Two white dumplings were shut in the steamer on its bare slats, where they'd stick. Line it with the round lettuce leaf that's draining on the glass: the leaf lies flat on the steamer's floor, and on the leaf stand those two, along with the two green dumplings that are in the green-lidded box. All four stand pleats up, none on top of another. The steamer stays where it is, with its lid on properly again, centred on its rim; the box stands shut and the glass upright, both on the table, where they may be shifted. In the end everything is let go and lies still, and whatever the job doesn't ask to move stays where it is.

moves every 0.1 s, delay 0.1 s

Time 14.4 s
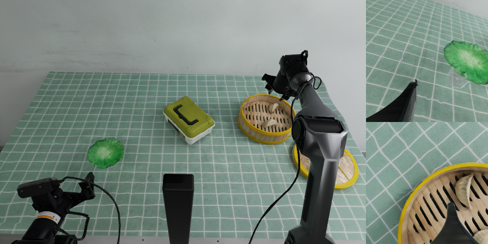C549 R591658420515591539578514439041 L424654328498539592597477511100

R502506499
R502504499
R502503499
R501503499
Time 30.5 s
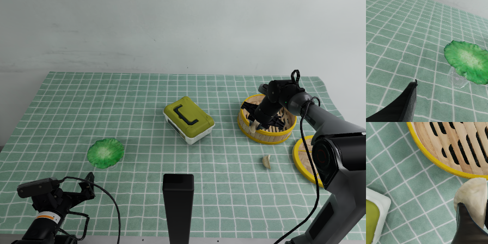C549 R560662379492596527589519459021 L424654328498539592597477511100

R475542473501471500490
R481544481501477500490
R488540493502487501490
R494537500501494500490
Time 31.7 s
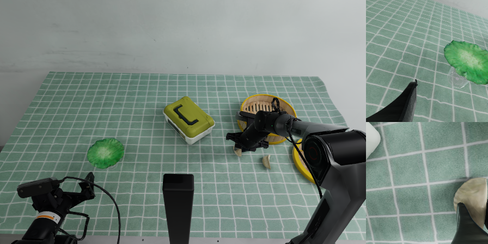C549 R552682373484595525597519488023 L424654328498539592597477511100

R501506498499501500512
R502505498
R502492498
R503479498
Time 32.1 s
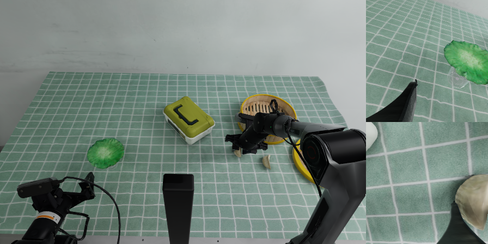C549 R551683372484596524597519488035 L424654328498539592597477511100

R504464496
R505451496
R506452498501501500505
R506459498501501499505
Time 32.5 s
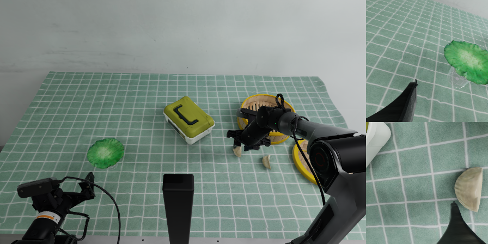C549 R551672370483596524597520488037 L424654328498539592597477511100

R506474498
R505485499
R504491500
R504492502
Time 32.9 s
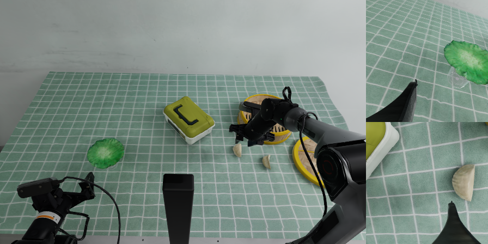C549 R552667369483596523597520488039 L424654328498539592597477511100

R503492502
R503493502
R502496501
R501499500
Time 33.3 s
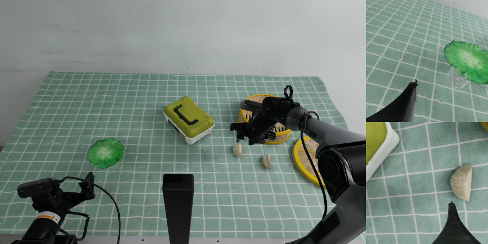C549 R552665370484596524597519488039 L424654328498539592597477511100

R500500500
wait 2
R483499496504500502500
R467498492508501504500
R444498486513502509500
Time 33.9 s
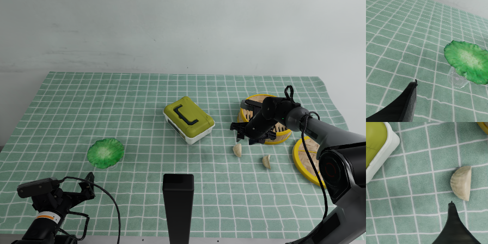C549 R549664369483595528597521487039 L424654328498539592597477511100

R429497483515502513500
R420496481515503517500
R418495481514503520500
R417495480512503523500
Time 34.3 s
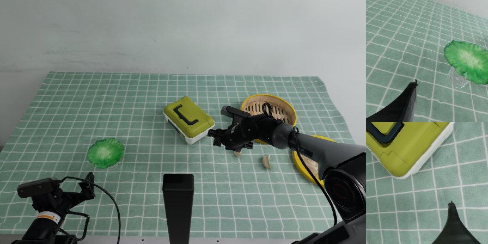C549 R525663363470585543592537489039 L424654328498539592597477511100

R417495480510502526500
R417495479506502528500
R417498478503502529500
R417499477499501530500
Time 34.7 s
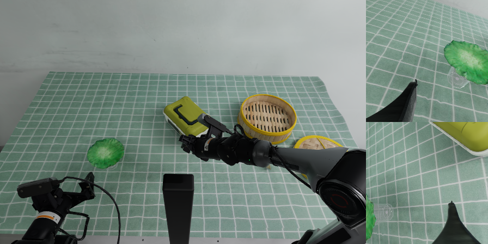C549 R497660358448568552577564493039 L424654328498539592597477511100

R418499477497502532500
R418497478494502534500
R417494478493500534500
R429493481493499530500
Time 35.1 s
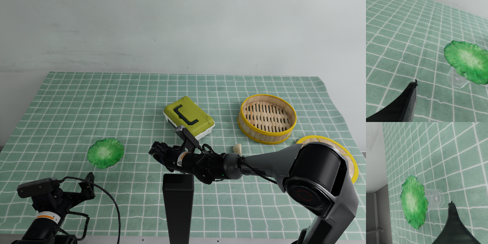C549 R471660352429549551549586487039 L424654328498539592597477511100

R441494483493498526500
R464497489496499517500
R482499493499499509500
R493500496500499503500
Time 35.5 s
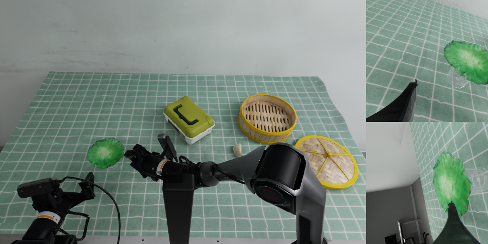C549 R457659348420535548530594482039 L424654328498539592597477511100

R496501497
R497502497
R497502497
R497502497
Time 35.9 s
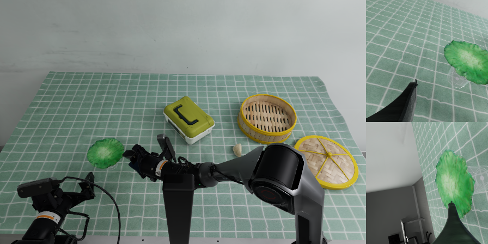C549 R457659348419534548529594482039 L424654328498539592597477511100

R498501498
hold
hold
hold
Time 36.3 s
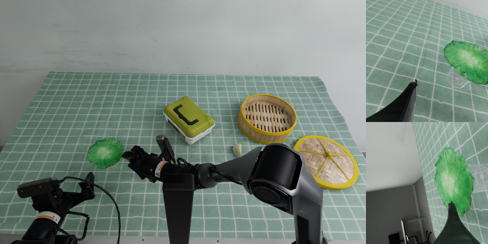C549 R456660348419534548529594482039 L424654328498539592597477511100

R490504504
R481507507
R476509509
R476511510
R479511510
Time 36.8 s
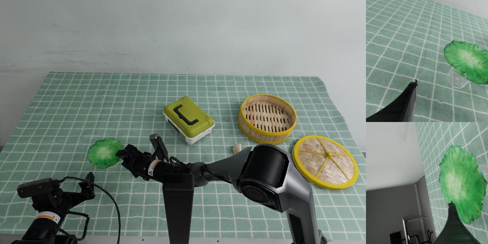C549 R448662351418532547528595483039 L424654328498539592597477511100

R483510510
R491507507
R497505504
R501499502
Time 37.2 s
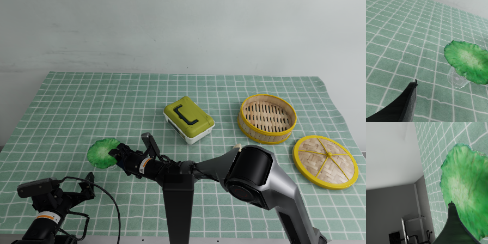C549 R444663353418533547528595483039 L424654328498539592597477511100

R503495501
R503491501500501499490
R503487501500501499490
R503486501500501500482
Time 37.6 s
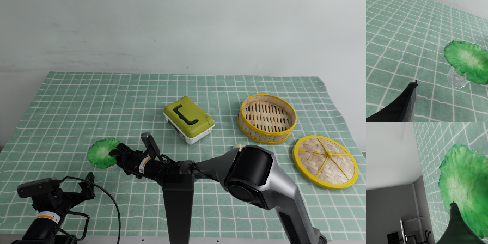C549 R444663353419534547529594483030 L424654328498539592597477511100

R502487501500501500486
R502490501500501500477
R502491501500501500483
R502492501
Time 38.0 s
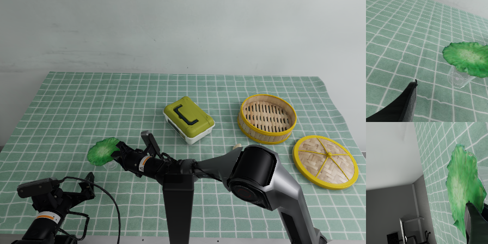C549 R444661353419534547529594483004 L424654328498539592597477511100

R502493501
R502483501
R501473501
R501466501
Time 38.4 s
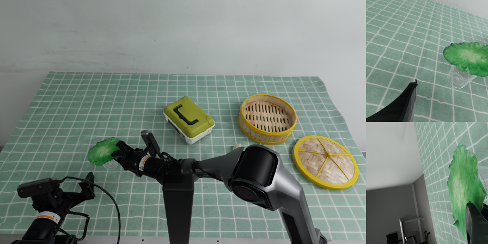C549 R445659353419535547530594483004 L424654328498539592597477511100

R501463501
R501474501
R501484500
R502492500
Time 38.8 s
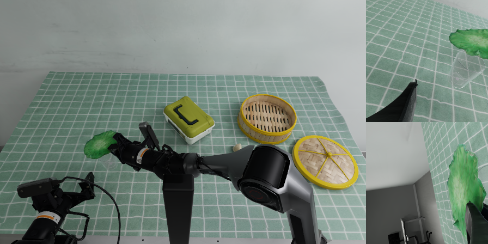C549 R444651353419534547530594483004 L424654328498539592597477511100

R502494500
R502493500
R502493501
R502494501
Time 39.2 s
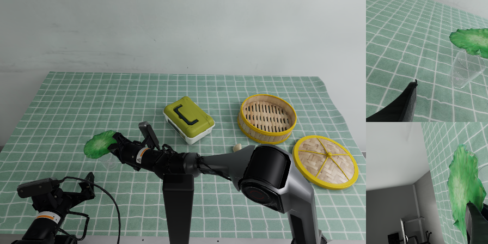C549 R444650353419534548530594483004 L424654328498539592597477511100

R501496500
hold
hold
hold
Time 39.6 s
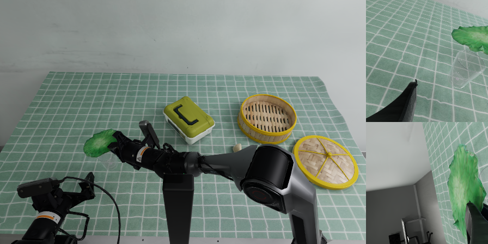C549 R445649353419534548529594483004 L424654328498539592597477511100

hold
R519500508499504500498
R538499516498509499498
R558498524497514499498
R570497532498517499498
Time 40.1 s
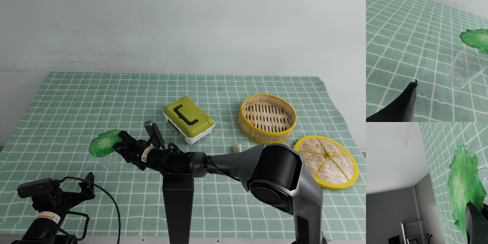C549 R454649355423536552530593479003 L424654328498539592597477511100

R576497535498519499498
R577497535498519499498
R577498534497519498498
R577499534497519498498
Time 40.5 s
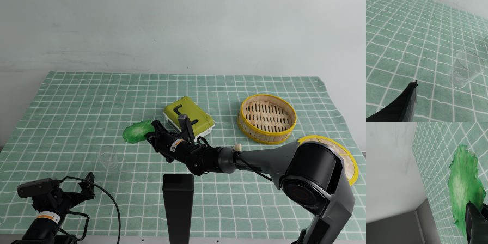C549 R482646366437539567524592469003 L424654328498539592597477511100

R577500533497518498498
R578503531496518498498
R578505530495518497498
R577505529495518497498
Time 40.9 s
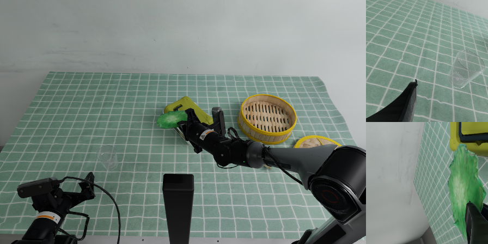C549 R508645376453542578519590462003 L424654328498539592597477511100

R577506529495518497498
R578506529495518497498
R578507528495518497498
R577507528495517498498
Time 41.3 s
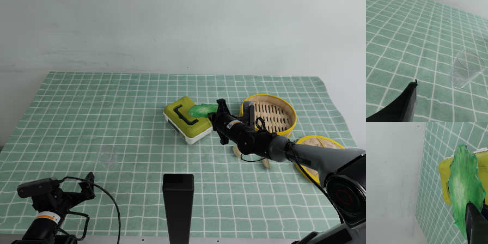C549 R534646386472547584512588454003 L424654328498539592597477511100

R577508527495517498498
R576506528496518498498
R576505530496518497498
R576508530496518497498
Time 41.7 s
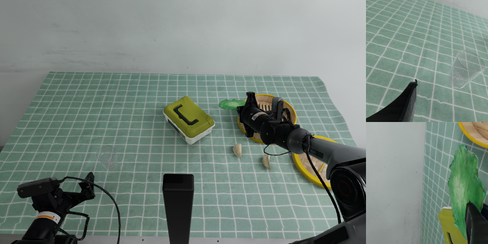C549 R556646393488550586505587451003 L424654328498539592597477511100

R576512529495518498498
R576514529494517498498
R558526522495513498498
R540538514496509499498
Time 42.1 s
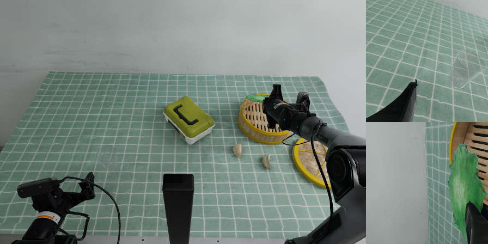C549 R580648402505553584496585447003 L424654328498539592597477511100

R520542507497504500498
R510538503
R505531501
R504527500
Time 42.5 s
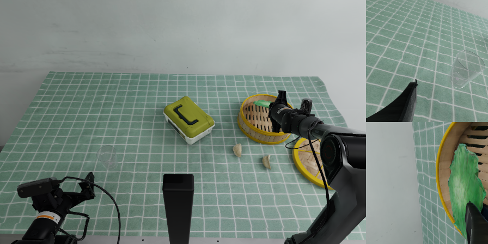C549 R584659403508555583495583445003 L424654328498539592597477511100

R504518500
R504513499
R504509499
R503508499
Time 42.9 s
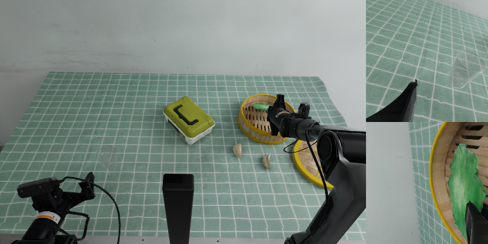C549 R584662404508555583495584446003 L424654328498539592597477511100

R503509499
R503509498
R503507498
R502504499
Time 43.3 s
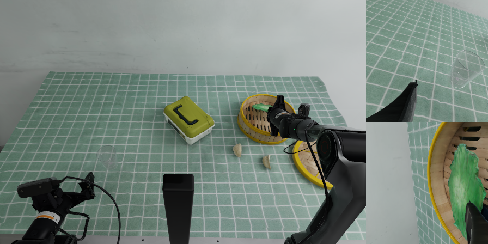C549 R585664403508555583494583445003 L424654328498539592597477511100

R501502500
hold
hold
hold
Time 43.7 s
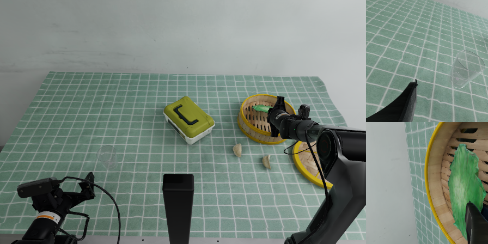C549 R585664403508555583494583445003 L424654328498539592597477511100

hold
R500500500500500500514
R500500500501500499507
R500503498498500500508
R500506496495500500500
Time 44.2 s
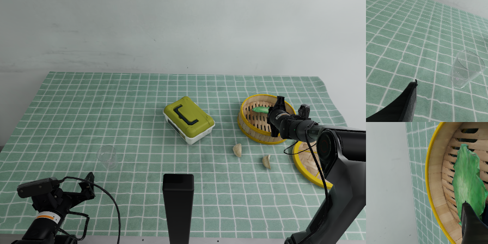C549 R585664403508555583495583445013 L424654328498539592597477511100

R499513492488501500505
R499517490484501501500
R498518490481500502500
R496520490480499502500
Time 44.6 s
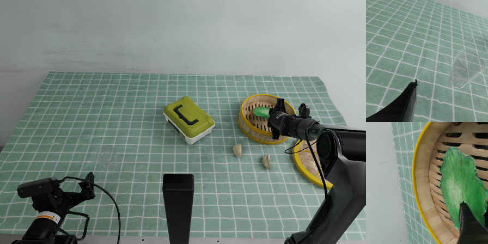C549 R585668401508566575493575434016 L424654328498539592597477511100

R497518492482499501500
R499515493484501501500
R500509496490501500500
R499504498495500500500
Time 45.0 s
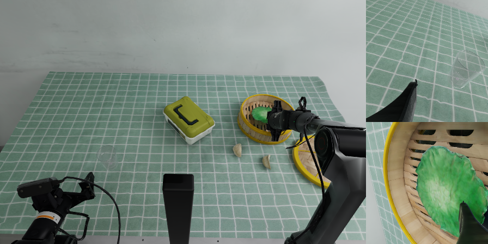C549 R585673398507578562492563422016 L424654328498539592597477511100

R498496494
R498491489
R497479484499500500507
R497468481499500500507
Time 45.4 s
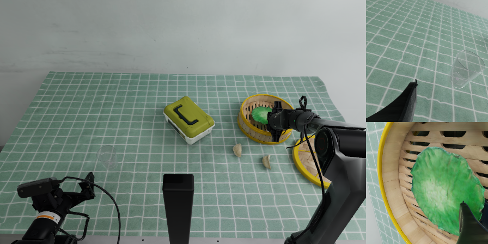C549 R585670396507578562492562422021 L424654328498539592597477511100

R497457479499500500508
R496453478498499500505
R496459479498499500505
R495464483
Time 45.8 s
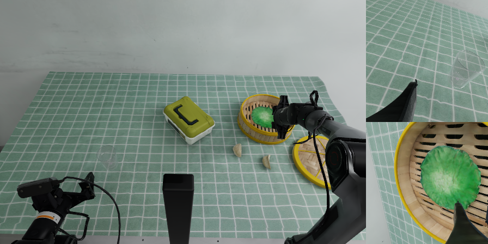C549 R585658390508579561493562422028 L424654328498539592597477511100

R495477490
R495487495
R496494498
R496495499
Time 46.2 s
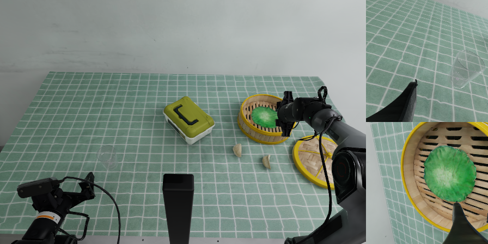C549 R585653388508579561492561421029 L424654328498539592597477511100

R495494499
R496495499
R498497499
R499499500
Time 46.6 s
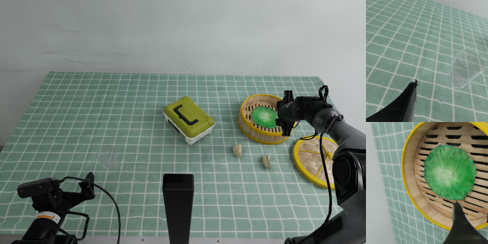C549 R584652388507579561492561421029 L424654328498539592597477511100

hold
hold
hold
R498502495498494496500
R497505490496489492500
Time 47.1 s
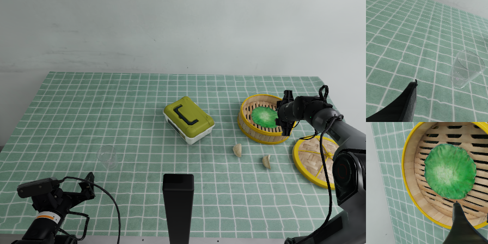C549 R584652387507579560496561421029 L424654328498539592597477511100

R496509482493481487500
R495514476491476484500
R494517473489472482506
R494517472489470482506
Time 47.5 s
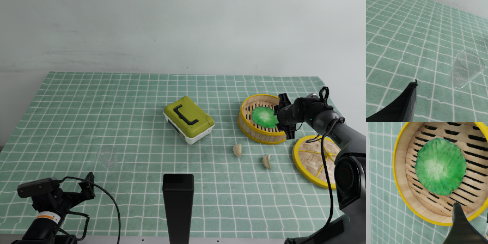C549 R582654382505583556523553419032 L424654328498539592597477511100

R494517471489469482505
R494516471489469483500
R494516472489468484500
R494516472488468485500
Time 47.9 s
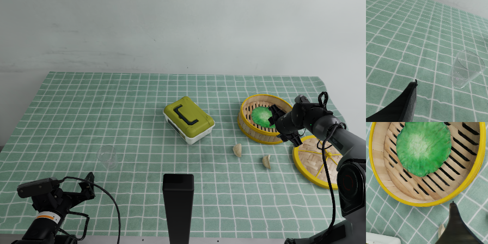C549 R579658374503588547560536428036 L424654328498539592597477511100

R494517471488467486505
R494517471489467486505
R495516471489467488505
R495516472489468488500
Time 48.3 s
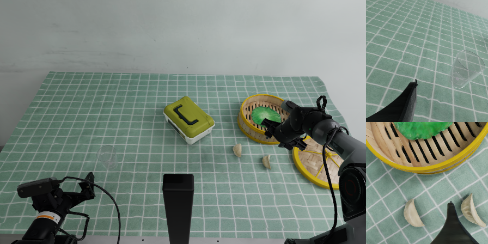C549 R577662366501593537586518453042 L424654328498539592597477511100

R496514476490472491500
R496512479492477493500
R498508486495486496500
R499506491497493498500
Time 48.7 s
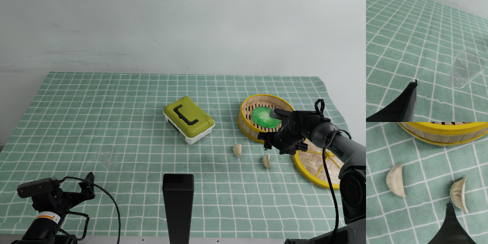C549 R575665360500596529597507479043 L424654328498539592597477511100

R500504494
R500504495
R500504496
R500504496
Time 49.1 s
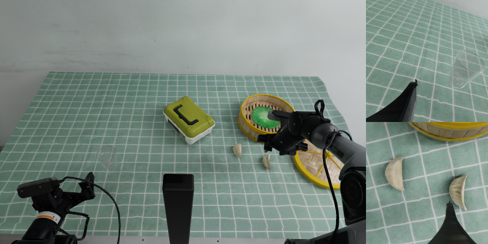C549 R575665359500596529598506480043 L424654328498539592597477511100

R500503497
R500502497
R500502498
R500501500
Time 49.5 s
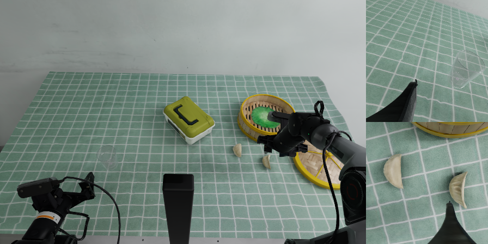C549 R575666358500596528598506480043 L424654328498539592597477511100

hold
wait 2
R500510503
R499520504
R499531507
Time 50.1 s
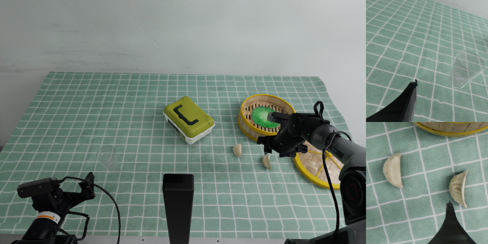C549 R575669359500596527598506480043 L424654328498539592597477511100

R499538508
R499537509500501500500
R499535509
R499527507
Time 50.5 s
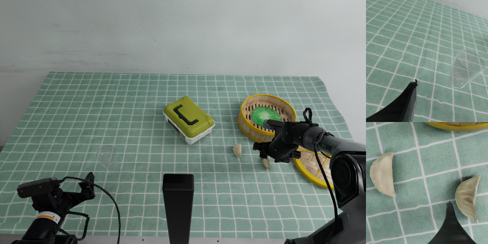C549 R575679361500596527598506480043 L424654328498539592597477511100

R500521505
R500512503
R500506502
R501504501
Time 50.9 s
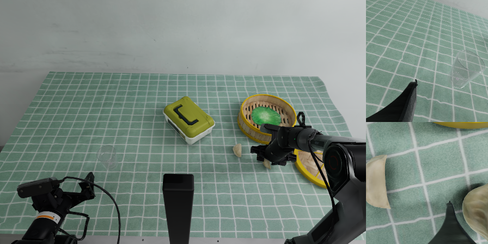C549 R575684362500596527598506479043 L424654328498539592597477511100

R501503501
R501503501500500500460
R501503500500500500460
R500502500500500500472
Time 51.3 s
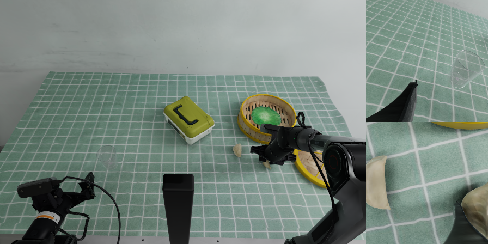C549 R575684362500596527598506479023 L424654328498539592597477511100

R500502500500500500478
R500502500500500500478
R500502500500500500478
R500491499
R500480497
R500464495
R500449494
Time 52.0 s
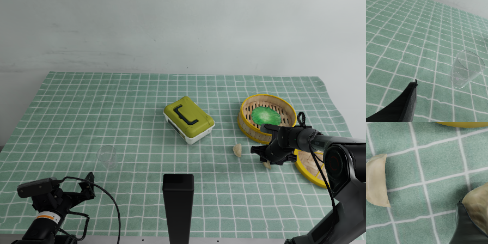C549 R575681360500597526598506479023 L424654328498539592597477511100

R500450496
R500456496
R500472496
R500482498
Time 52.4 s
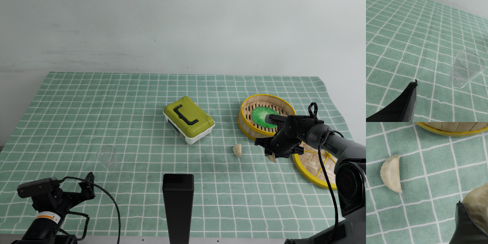C549 R575669359500596527598506479023 L424654328498539592597477511100

R500489499
R500490500
R500490501
R500490501
